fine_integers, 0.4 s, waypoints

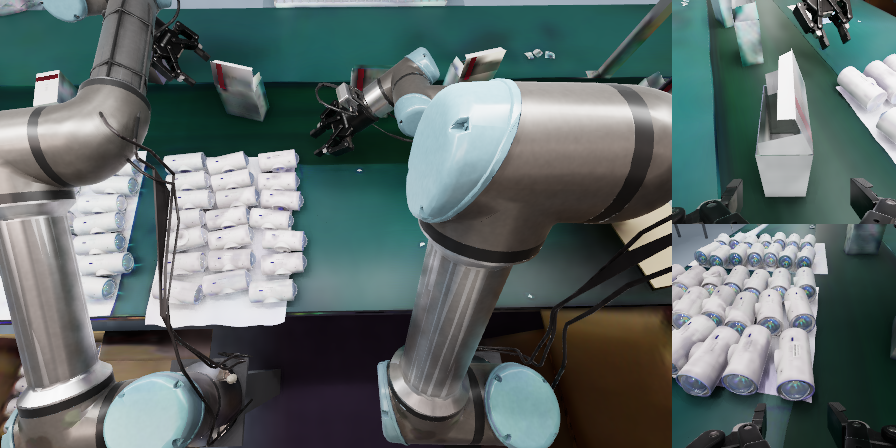R 580 38 80, -13 75 -65, 98 18 1, 54. L 781 338 124, -20 -67 -71, -96 28 0, 87. Camera 67 7 783, 38 -2 -92, -2 -100 1
58010,3767,8039,-15286,-18368,-7096,5380,78141,33820,12423,14664,-19676,6020,8748

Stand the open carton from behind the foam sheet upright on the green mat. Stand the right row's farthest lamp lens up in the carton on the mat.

57912,4008,7685,-15340,-18218,-7093,5443,78177,33785,11986,14637,-19543,6061,8749
